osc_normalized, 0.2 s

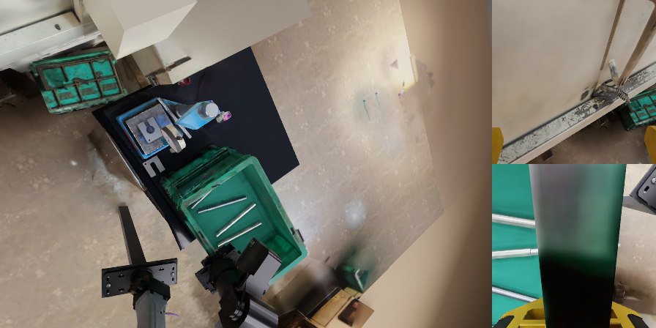R 146 -447 237, -5 -16 -99, -56 82 -11, 8. L 274 361 302, 84 2 -55, 2 -100 -1, 93. Camera 447 -201 852, -12 -45 -88, 5 -89 45

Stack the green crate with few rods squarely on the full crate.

[0.000, 0.000, 0.000, 0.000, 0.000, 0.000, 1.00, 0.000, 0.000, 0.000, 0.000, 0.000, 0.000, -1.00]
